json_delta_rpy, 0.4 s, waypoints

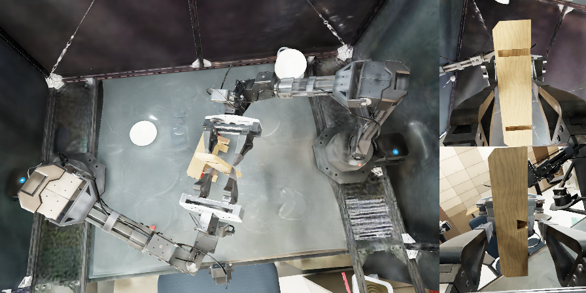R -52 -34 308, -90 40 16, 32 87 -37, 62. L -77 -34 294, 91 -39 -15, 33 88 -34, 45. Camera -222 -22 923, 31 -2 -95, -10 -99 -2

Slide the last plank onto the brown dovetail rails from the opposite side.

{"right": {"position": {"x": -8.5, "y": 1.6, "z": 7.7}, "rotation": {"roll": 0.9, "pitch": -0.5, "yaw": -0.3}}, "left": {"position": {"x": 0.0, "y": 0.1, "z": 0.1}, "rotation": {"roll": 0.0, "pitch": 0.1, "yaw": -0.1}, "grip": 0.00}}
